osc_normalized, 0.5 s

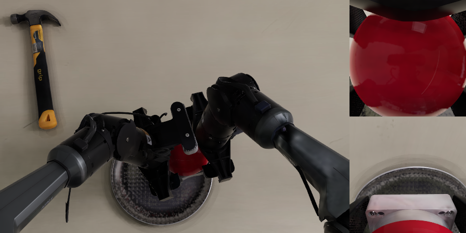R 302 -56 74, -9 14 -99, -96 -27 5, 84. L 284 9 79, 7 -37 -93, -96 -27 4, 84. Camera 94 2 877, 32 -1 -95, -2 -100 0

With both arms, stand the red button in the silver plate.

[-0.097, 0.201, -0.160, -0.003, -0.001, 0.040, 0.13, -0.115, 0.188, -0.158, -0.004, -0.006, 0.047, 0.13]
